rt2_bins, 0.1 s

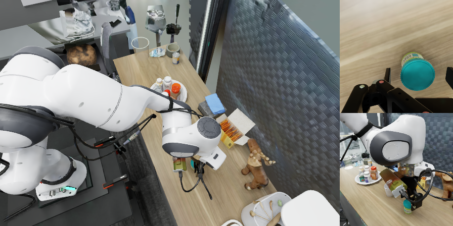R 547 -181 57, 0 1 -100, 32 95 0, 81. Camera 355 -364 873, 19 48 -85, 93 -37 0

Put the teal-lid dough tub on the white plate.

0 128 128 127 129 128 127 44
